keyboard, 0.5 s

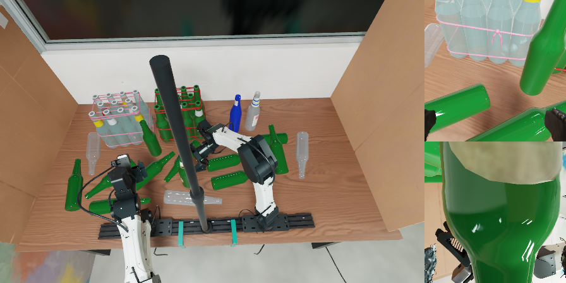R -127 826 419, -77 35 -53, 56 -2 -83, 91. L -359 796 400, -31 43 85, 94 1 34, 90. Camera 1008, -1 84 55, 100 1 0

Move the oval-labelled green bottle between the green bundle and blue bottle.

R> d9 r16 w11 i1 j1
